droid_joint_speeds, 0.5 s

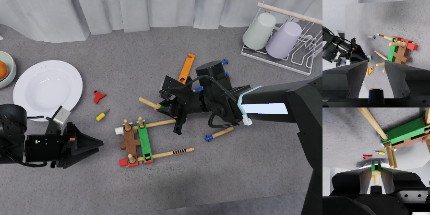R joints 9 119 56 13 -41 -31, 407 -74 116, 34 73 -60, -84 51 15, 17. L joints 3 111 73 -58 57 2, 324 111 194, -9 -84 -54, -11 55 -83, 32. Camera 157 6 756, 36 -11 -92, -29 -96 1

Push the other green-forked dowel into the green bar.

[0.18, 0.00, 0.12, -0.33, -0.34, -0.56, 1.00, 0.00, 0.00, 0.00, 0.01, 0.00, 0.00, 0.63]
